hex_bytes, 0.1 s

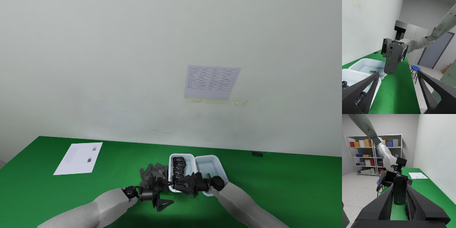R 44 653 211, -99 -11 -6, -6 0 100, 29. L 13 689 190, 100 -9 4, 2 -28 -96, 89. Base. Camera 985, 1 65 76, 100 -2 0

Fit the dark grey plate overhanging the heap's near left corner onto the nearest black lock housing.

800800800800800800C017FE8247F87ED7D872C00A800800800
